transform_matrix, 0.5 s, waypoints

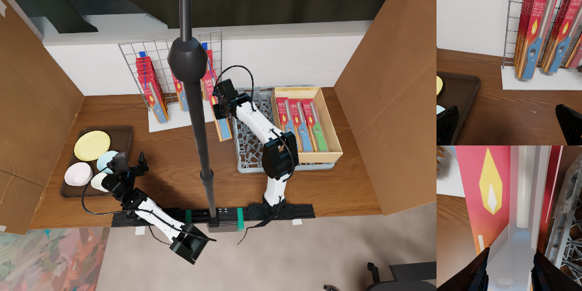R 426 -45 216, 52 26 -81, 33 -94 -9, 36. L 223 337 200, 99 6 -13, 7 -99 12, 91. Camera -186 -19 976, 49 -1 -87, -4 -100 -1
right matrix: 0.789 0.331 0.518 0.426 0.221 -0.939 0.264 -0.045 0.574 -0.094 -0.814 0.216; gripper: 0.036
left matrix: 0.125 0.073 0.989 0.223 0.129 -0.990 0.057 0.337 0.984 0.121 -0.133 0.200; gripper: 0.091

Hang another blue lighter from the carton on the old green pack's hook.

right matrix: 0.381 0.293 0.877 0.401 0.117 -0.956 0.268 0.033 0.917 0.000 -0.399 0.145; gripper: 0.000
left matrix: 0.126 0.071 0.989 0.223 0.129 -0.990 0.055 0.337 0.984 0.121 -0.134 0.200
